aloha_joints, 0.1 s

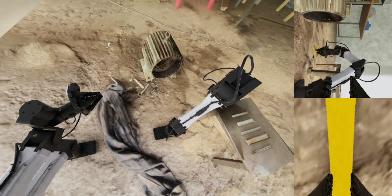R joints -64 126 93 -54 0 -5, 186 -651 13, 3 -6 -100, -87 -49 0, 22. L joints -14 31 14 16 51 -90, 185 80 246, 41 -91 -1, 1 0 100, 23. Camera -43 -46 651, 41 -18 -90, -20 -97 10
[-0.246, 0.537, 0.253, 0.280, 0.887, -1.574, 0.24, -1.124, 2.199, 1.630, -0.935, -0.006, -0.080, 0.24]

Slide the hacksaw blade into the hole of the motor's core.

[-0.246, 0.537, 0.253, 0.280, 0.887, -1.574, 0.24, -1.108, 2.174, 1.700, -1.039, -0.013, 0.091, 0.00]
